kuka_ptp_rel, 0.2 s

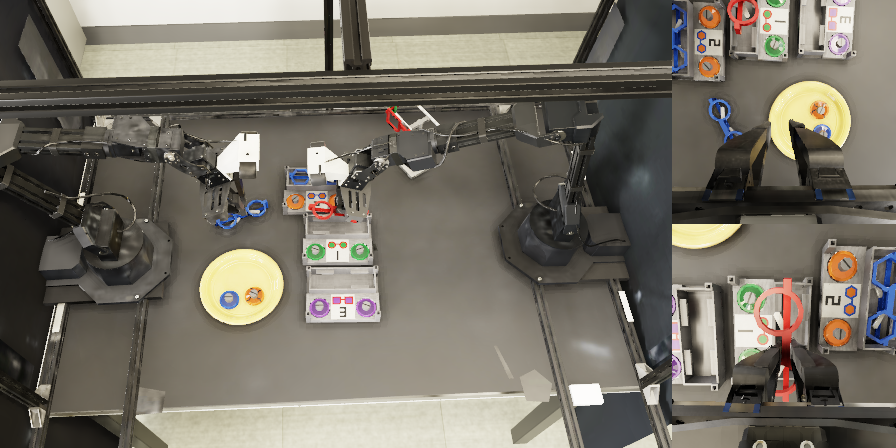R joints -6 13 13 -1 44 -5, 54 -4 117, 5 38 -93, 100 -2 4, 7. L joints -2 -30 36 0 60 -1, -4 183 221, -1 -43 -90, -100 1 1, 17. Camera -628 38 1175, 52 -3 -86, -5 -100 0

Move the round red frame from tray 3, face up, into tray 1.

R: PTP_REL {A1 -0.37, A2 4.73, A3 -5.33, A4 -0.37, A5 7.20, A6 0.12}
R: GRIP(0.0)
L: PTP_REL {A1 -0.23, A2 1.30, A3 -1.48, A4 0.33, A5 3.46, A6 0.08}
L: GRIP(17.0)
